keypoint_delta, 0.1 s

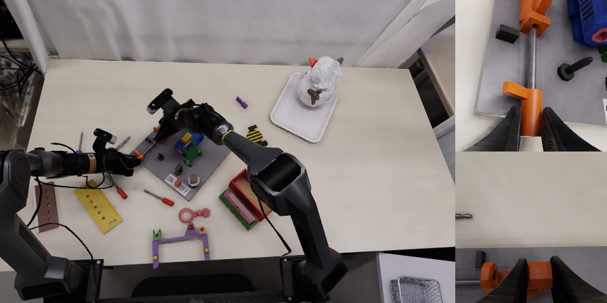R -111 774 446, -49 79 38, 59 -3 81, 18. L -197 825 330, 66 67 35, 73 -43 -53, 16. Camera 859, 10 91 41, 99 -11 0

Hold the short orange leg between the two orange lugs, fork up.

R500500500510500514489501486 L502499504491505507515492490
